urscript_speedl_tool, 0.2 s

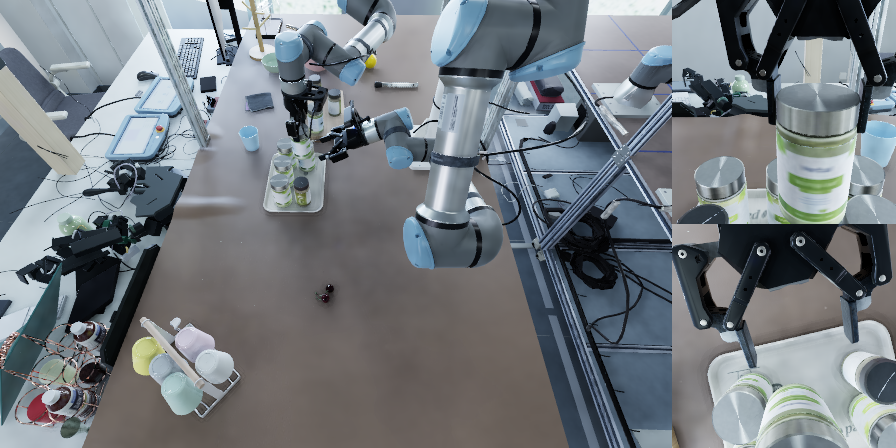R -134 785 926, 0 100 1, -27 1 -96, 65. L -68 840 905, -91 42 2, 2 0 100, 86. Camera 1018, -1 82 57, 100 1 0

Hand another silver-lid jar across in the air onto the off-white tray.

speedl(in_tool([0.010, 0.019, 0.000, -0.03, 0.01, -0.14]), a=5) # right
rq_move(183) # right
speedl(in_tool([0.000, 0.000, 0.000, 0.00, 0.00, 0.00]), a=5) # left
rq_move(4) # left
